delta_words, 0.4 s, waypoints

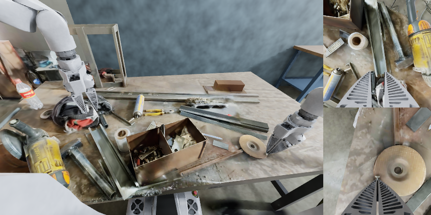R 555 592 375, -11 99 -4, -34 0 94, 0. L -325 386 463, -3 100 5, -87 0 -49, 34. Base. Camera 620, 0 63 78, 100 -1 0

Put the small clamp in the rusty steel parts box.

R right 0 tipaway 0 open 1 L right 0 tipaway 0 open 2 B500500500
